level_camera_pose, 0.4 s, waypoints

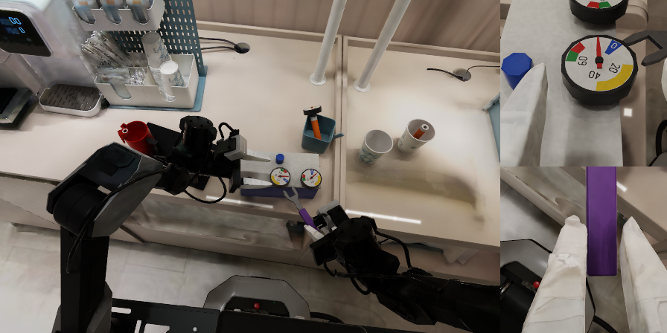R 145 657 182, -34 71 61, 87 0 48, 16. L 35 620 304, 95 32 1, 1 -1 -100, 61. Camera 762, 0 89 45, 100 0 0
R536664295466571561587500548016 L509655326595532501501499400061

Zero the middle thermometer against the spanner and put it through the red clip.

R536665295465572560586500550000 L513661326595533500501499400062
